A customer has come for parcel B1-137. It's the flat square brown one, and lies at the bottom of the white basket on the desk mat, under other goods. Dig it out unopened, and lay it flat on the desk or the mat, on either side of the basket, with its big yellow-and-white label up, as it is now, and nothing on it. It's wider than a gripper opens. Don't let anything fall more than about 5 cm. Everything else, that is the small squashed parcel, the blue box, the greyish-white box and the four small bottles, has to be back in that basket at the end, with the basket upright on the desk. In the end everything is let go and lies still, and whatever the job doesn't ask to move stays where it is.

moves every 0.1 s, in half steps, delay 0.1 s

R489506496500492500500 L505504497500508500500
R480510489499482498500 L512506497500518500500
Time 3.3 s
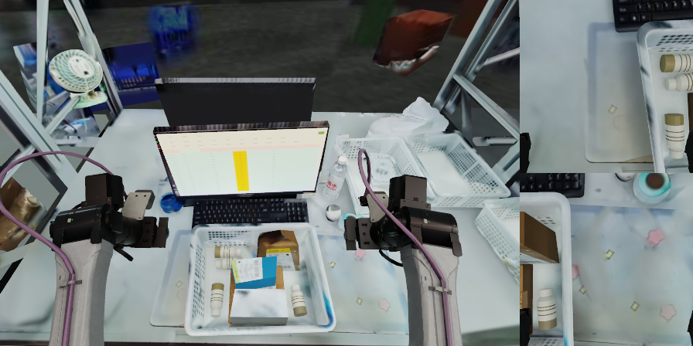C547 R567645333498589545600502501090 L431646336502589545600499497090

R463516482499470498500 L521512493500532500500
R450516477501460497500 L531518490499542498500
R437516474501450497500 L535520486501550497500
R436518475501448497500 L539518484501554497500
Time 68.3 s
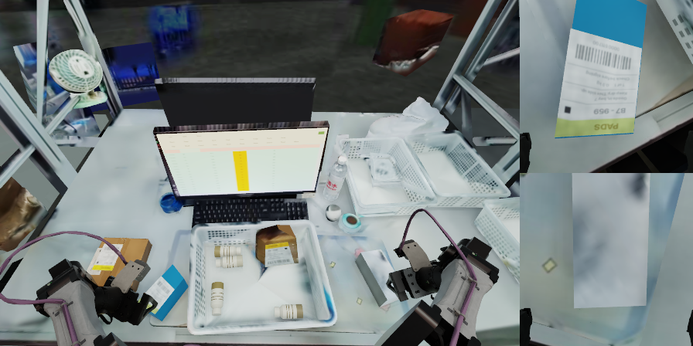C547 R601684320491594532597501526089 L422688310530591530589485456089

L490498511510518526500
L490498511511516524500
L489496514511512519500
L487494515514508516500
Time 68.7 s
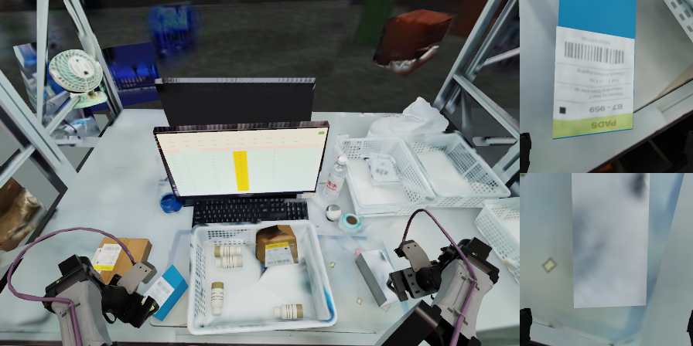C547 R601684320491594532597501525089 L423688309526593526586490449089

L485494516513506514500
L485494516514506511500
L486492517514504511500
L488492517514504511500
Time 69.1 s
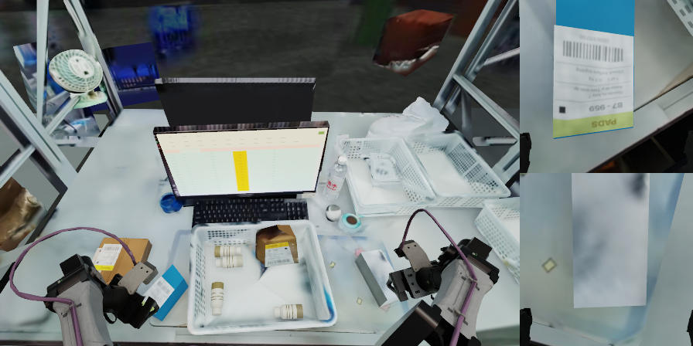C547 R601684320491594532597501525089 L423689309525593526585492448089

L490494516511504510500
L492496510507502506500
L496498506
hold
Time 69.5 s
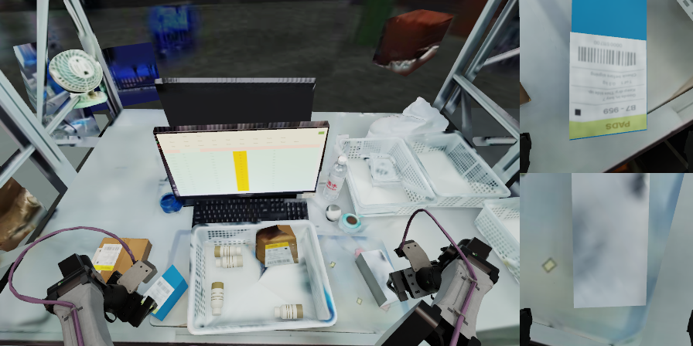C547 R601684320491594532597501525089 L421688311521593530584498446089

hold
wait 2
R497522512
R492544526
R488570536
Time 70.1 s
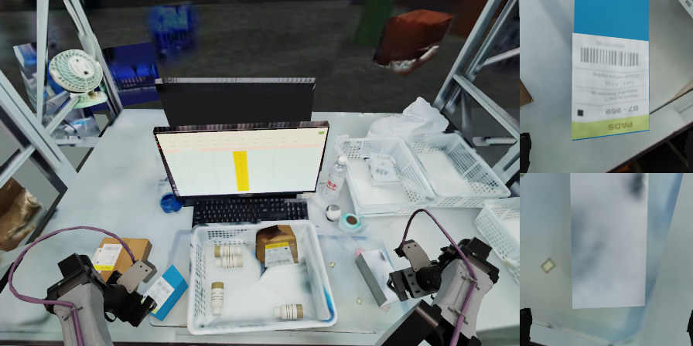C547 R602684320491594532597500525089 L421688311520593530584499446089

R481586540
R488570532
R498564529501506497500
R503564530500508496500
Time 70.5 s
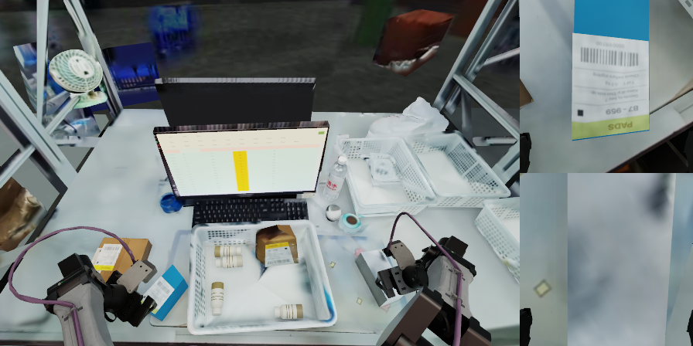C547 R599695326488594532596503527089 L421688311520593530584499446089

R499572527498506496500
R497574523498504496500
R501558517498504496500
R503542512499506494500
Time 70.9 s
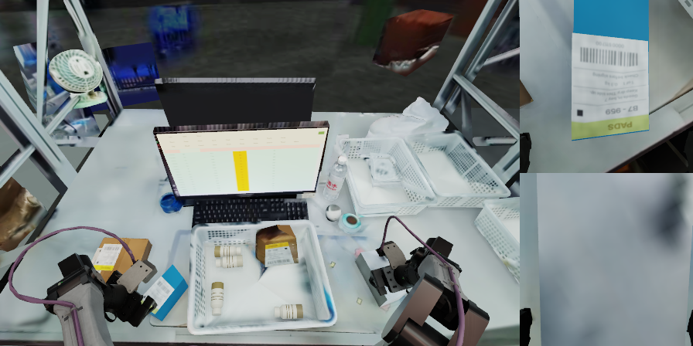C547 R598705330488594532596503526089 L421688311521593530584499446089

R503526505499504494500 L508518512
R500518500498504496500 L515538524502502499500
R499516494 L521560532
R496516491495502498500 L518572540
